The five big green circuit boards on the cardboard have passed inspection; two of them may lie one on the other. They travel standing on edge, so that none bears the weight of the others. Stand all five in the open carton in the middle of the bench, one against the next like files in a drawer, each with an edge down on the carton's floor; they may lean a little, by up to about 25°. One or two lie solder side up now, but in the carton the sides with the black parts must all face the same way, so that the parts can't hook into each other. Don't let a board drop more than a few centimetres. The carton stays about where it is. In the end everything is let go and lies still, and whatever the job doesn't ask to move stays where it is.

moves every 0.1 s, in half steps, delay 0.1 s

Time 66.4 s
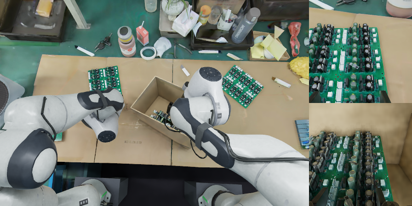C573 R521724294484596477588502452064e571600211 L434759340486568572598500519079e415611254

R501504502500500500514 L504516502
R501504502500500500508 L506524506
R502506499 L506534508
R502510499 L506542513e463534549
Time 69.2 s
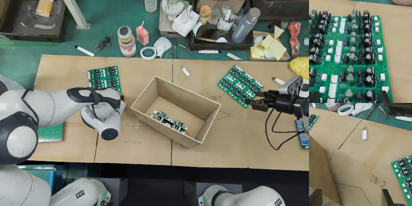C573 R600712321441569542576531557078e609610193 L434768341484569570598501521079e399620263

R620592562562482495500 L505502504e476514507
R629598568565484500500 L504504502
R625600569554492502500 L502506499
R621606566544496505500 L502506499
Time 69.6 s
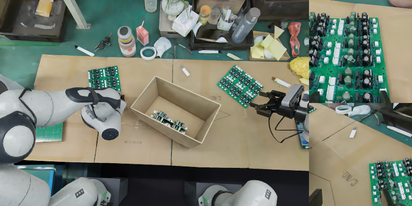C573 R614729326438560551569510572078e626622200 L435768342485569571598501521079e398621263

R596598561529502505500 L504504499
R578588556520504501500 L504502499
R561572548512506497500 L504502499
R552560542507506493500 L504502499e481510503
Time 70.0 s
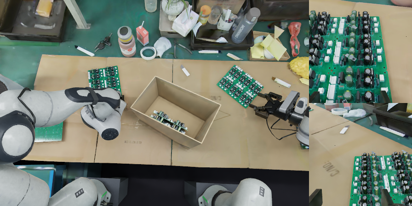C573 R621746330434549556567505574078e643641202 L435768342485569571598501521079e397621264

R551544533505506489500 L504502499e481510503
R552534528504506488500e515534512 L503502498
R556520523504506488500e511524505 L501504497
R559510521504506488500 L502504496
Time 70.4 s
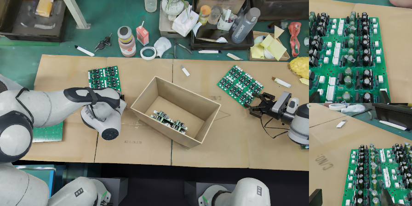C573 R619757334433548557566504575078e647651206 L435768342485569571598501521079e396622264

R562502517503508491500 L503504498
R565496515503508491500 L506502498
R565492515503508491500 L504502499
R565492515502506489500 L503502498
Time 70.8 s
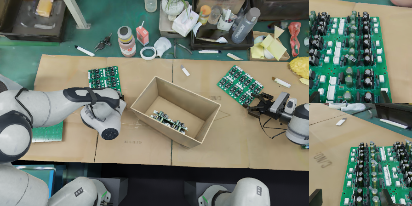C573 R618759334433548557566504575078e648654206 L435768342485569571598501521079e395622264

R564490513502506489500 L503502498
R562490514502506489500 L503502498
R562490514502508492500 L503502498
R562490514502508492500 L503502498
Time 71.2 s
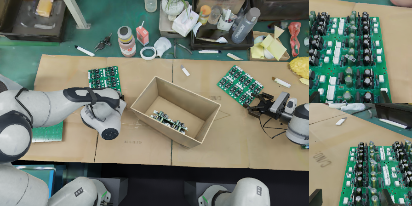C573 R619759334433548557566504575078e648654206 L435768342485569571598501520079e395622264

R562490514502508492500 L503504498
R562490514502508492500 L503504498
R562490514502508492500 L502502499
R553490511502506492500
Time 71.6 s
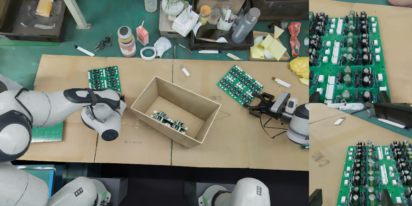C573 R620759335434548557567503575078e648654206 L435768342485568572598501519079e395623264

R535492506501504494500
R516494499
R505496497
R502496496
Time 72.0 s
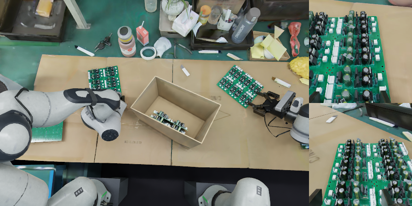C573 R626758337436549560569501573078e648654206 L435768342485568572598501519079e394623264

R502496496
R502496496
R502496496
R502496496
R502496496
R502496496
